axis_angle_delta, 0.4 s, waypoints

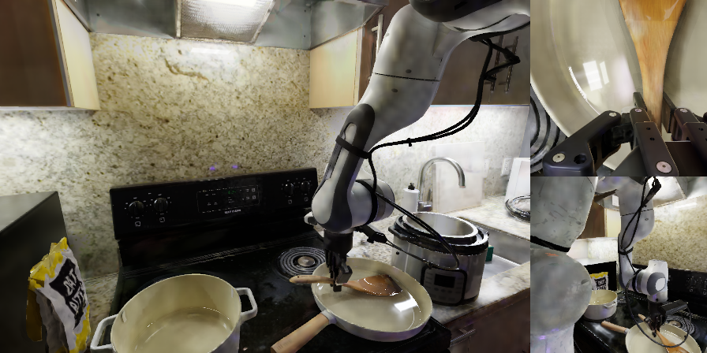R 463 -23 32, 0 0 -100, -94 34 0, 20. Camera -10 425 490, 87 -44 -23, -45 -89 -2

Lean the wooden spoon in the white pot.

position: 0.0 0.3 1.2; gripper: 0.0
